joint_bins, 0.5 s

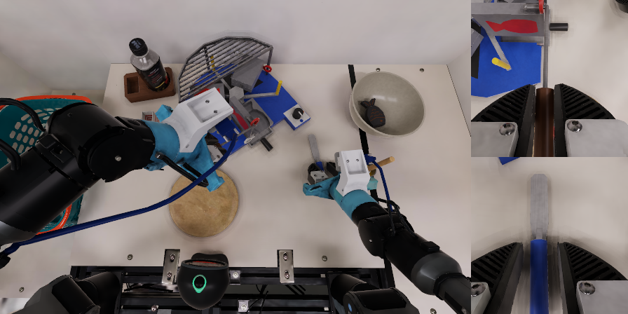R joints 4 79 -15 -6 -11 5, 293 -256 19, 66 7 -75, 11 -99 0, 31. L joints -39 89 -75 -10 53 20, 293 17 174, 30 -40 -87, -81 -59 0, 15. Camera 145 -25 588, 30 0 -95, 1 -100 0

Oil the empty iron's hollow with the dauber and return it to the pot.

128 96 127 129 147 129 87 128 128 128 128 128 128 0
